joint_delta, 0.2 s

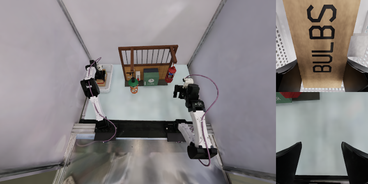R joints 0 42 51 -44 0 0, 237 -305 239, 82 0 -57, 0 -100 0, 81. L joints 14 138 122 -56 3 14, 494 436 61, 33 2 -95, 2 -100 -1, 68. Camera -180 7 961, 50 2 -86, 1 -100 -2

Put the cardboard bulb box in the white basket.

R500500500500500500501 L500500500500500500513
